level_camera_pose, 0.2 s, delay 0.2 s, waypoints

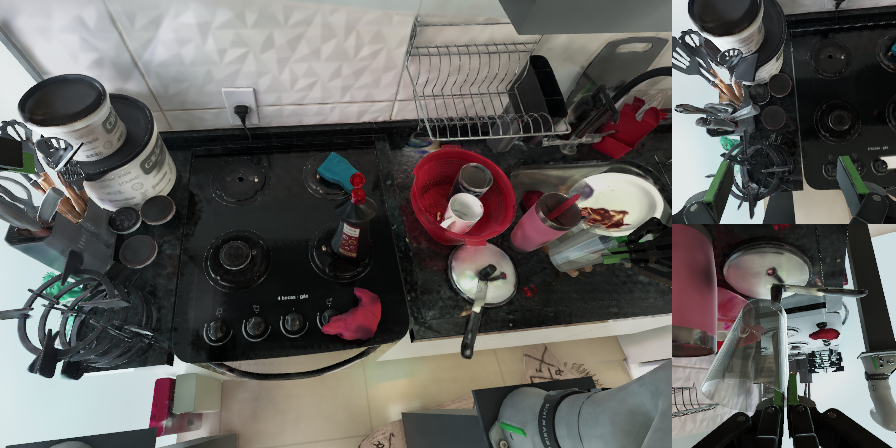R 540 569 252, -79 60 11, -15 -2 -99, 7. L -375 322 239, -5 87 48, 100 1 7, 91. Camera 790, 4 88 48, 100 -5 0
R635642313421560511485498401007 L406580310495587548600501507091

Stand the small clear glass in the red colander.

R603640329417554513494514401000
